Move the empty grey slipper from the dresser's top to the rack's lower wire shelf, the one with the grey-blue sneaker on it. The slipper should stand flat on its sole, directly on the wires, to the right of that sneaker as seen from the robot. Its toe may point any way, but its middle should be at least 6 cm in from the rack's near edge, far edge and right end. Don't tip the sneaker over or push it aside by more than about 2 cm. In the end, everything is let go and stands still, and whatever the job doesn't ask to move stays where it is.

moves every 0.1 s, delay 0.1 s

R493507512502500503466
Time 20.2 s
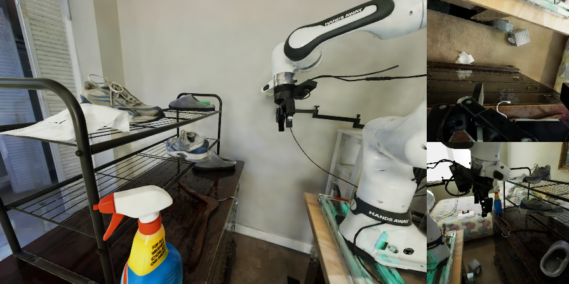C516 R573533404504593464488464407088e659447352

R486514524503499505466
R481520534505498508469
R486517527503498506478
R484519529504498506488
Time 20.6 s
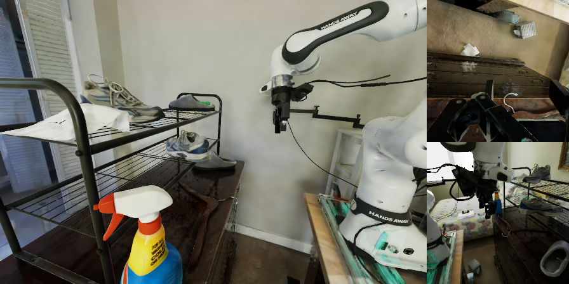C516 R569536410499594467489467406063e657447354

R481519532504497507500
R477521537505497509500
R483516528503497506500
R481516529503498507500
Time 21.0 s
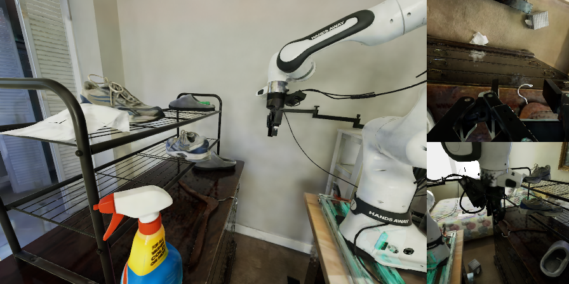C516 R565542419493596472493471404055e652445357

R477516532504498508500
R474517537504498510500
R480513529503498507500
R479514531503498507500
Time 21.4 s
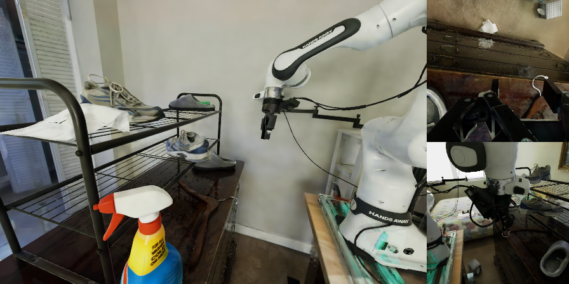C516 R560548427486596476495475403055e647444361

R476514535504497508500
R473517540505497509500
R480513532504498506500
R479515534504498506500
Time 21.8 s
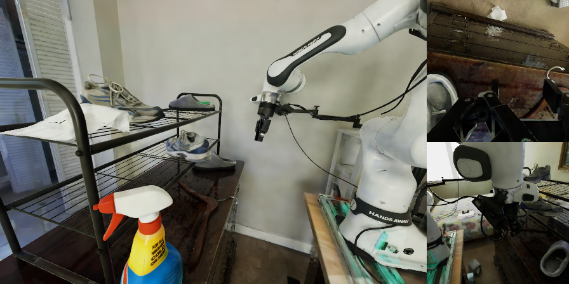C516 R555553435479596480499479402055e641443365

R477516537505498507500
R474518543505497509500
R480514534504498506500
R480516537505498505500
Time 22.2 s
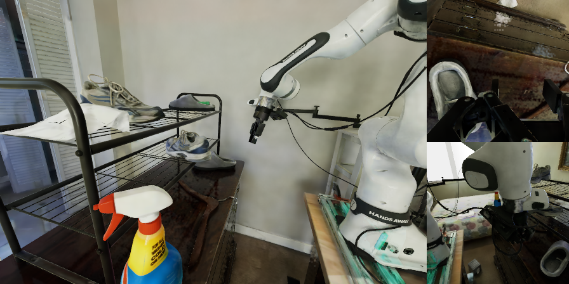C516 R550557444472595483501483402055e633443369

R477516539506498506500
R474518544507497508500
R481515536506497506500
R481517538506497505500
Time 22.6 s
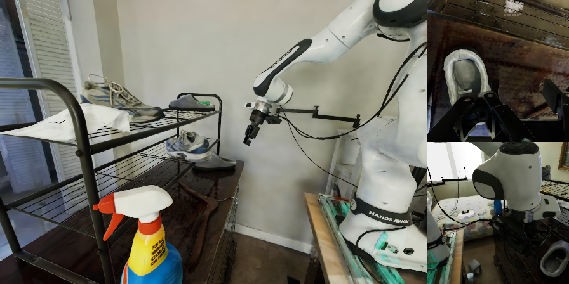C516 R545562452465593486503487401055e622444372

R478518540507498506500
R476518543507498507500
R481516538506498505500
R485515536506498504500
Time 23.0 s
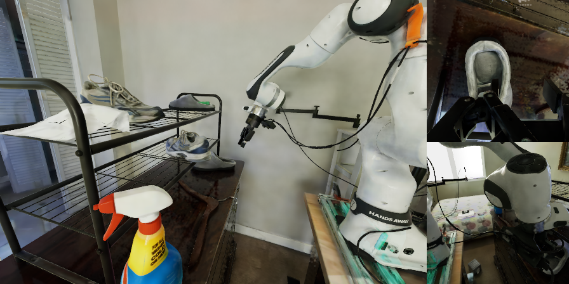C516 R539567460459591490505491401055e610446375

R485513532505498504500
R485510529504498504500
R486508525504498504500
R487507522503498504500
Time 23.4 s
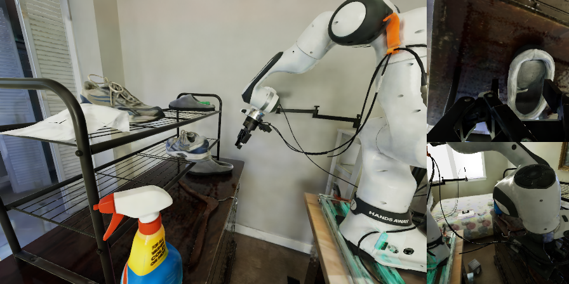C516 R536571468456590493506496400055e601450378

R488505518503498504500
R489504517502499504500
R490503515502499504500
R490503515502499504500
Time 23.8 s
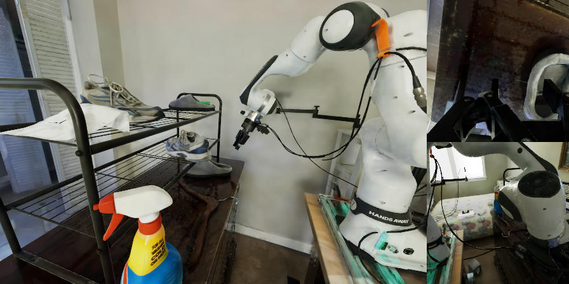C516 R534573471454589495507498400055e597452380

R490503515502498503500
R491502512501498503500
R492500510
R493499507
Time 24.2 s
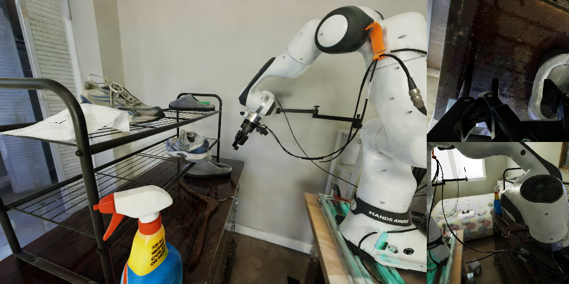C516 R533575474453588496507499400055e596453381

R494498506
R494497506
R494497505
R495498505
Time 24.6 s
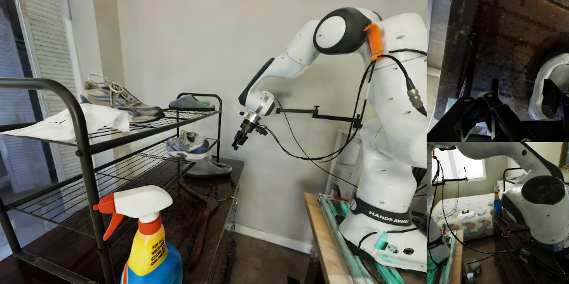C516 R533574474453588496508500400055e595454382

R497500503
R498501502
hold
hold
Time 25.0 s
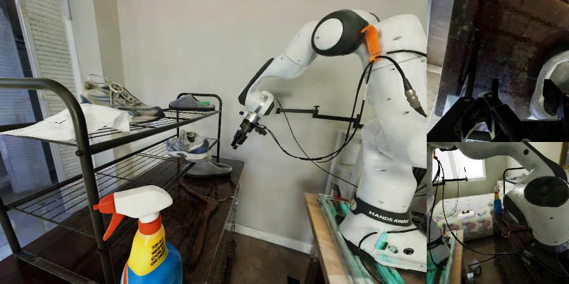C516 R532574475451587496508500400055e594454383

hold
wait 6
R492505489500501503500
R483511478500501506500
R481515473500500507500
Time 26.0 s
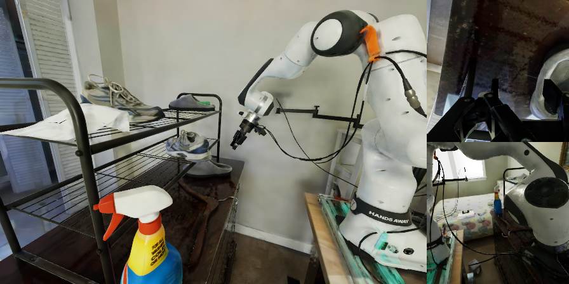C516 R530574475450586495508499400055e594455383

R480520468500500507500
R480522467501500507500
R484520471501501506500
R485522473501501506500
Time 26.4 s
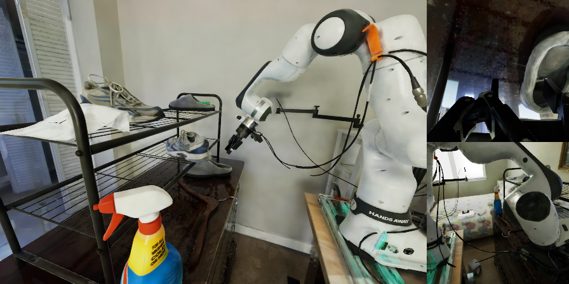C516 R521579465441581493509498400055e592455382

R487521476501501505500
R492517481502501504500
R493518487
R494517491
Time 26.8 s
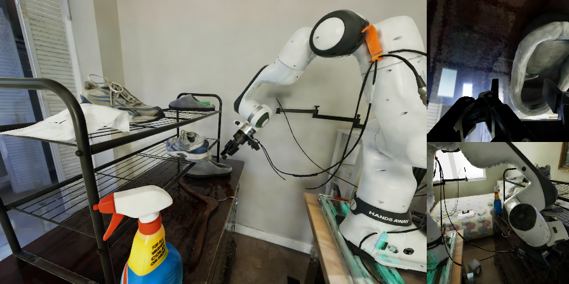C516 R515584458435576493509498400055e590456382

R495517493
R498514496
R499513499502501498500
R498512501502501498500
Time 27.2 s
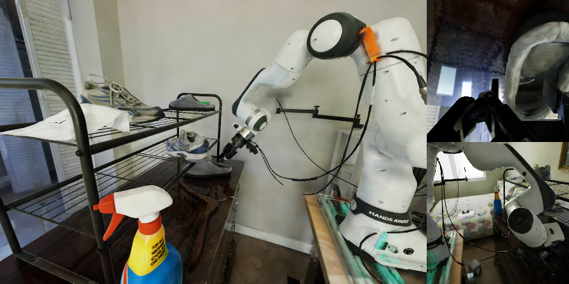C516 R512587456434575493509498400055e588458382

R497512503502501498500
R496512503502501497500
R496513503502501497500
R496513503502501497500
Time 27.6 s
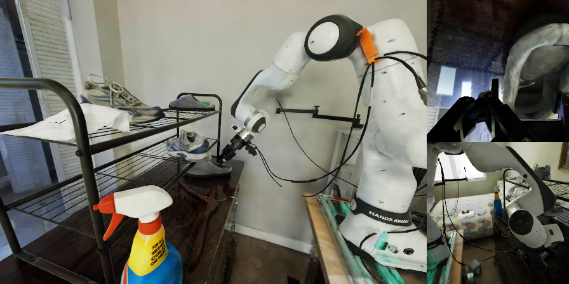C516 R511589455434575493509498400055e587459382

R498511504502501498500
R500509504502501498500
R501507504503501498500
R502505504502501498500
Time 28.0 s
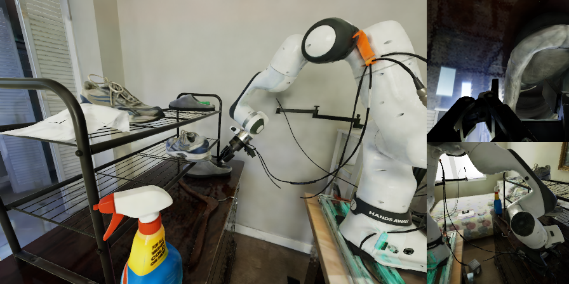C516 R509591455435575493509498400055e585460383

R502504504502501498500
R502504504502501498500
R502504503
R501503501
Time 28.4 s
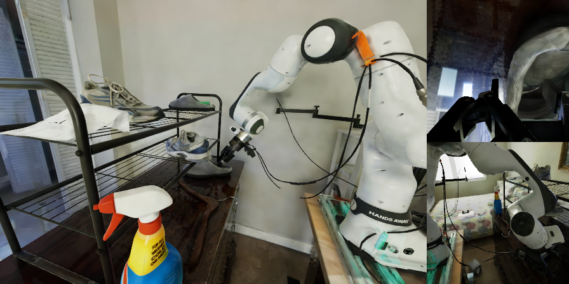C516 R510592456435576494508499400055e585460383

hold
hold
hold
hold
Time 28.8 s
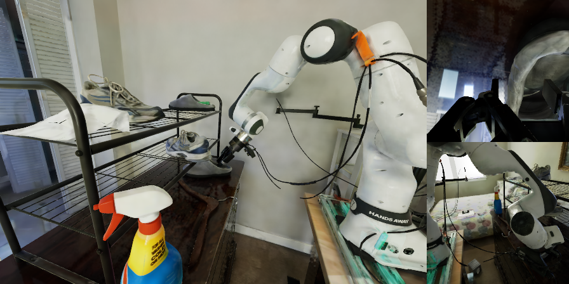C516 R510592456436577495508500400055e584461383

hold
R500499500500500500460
R501499500500500500460
R501499500500500500460
R501500500500500500460
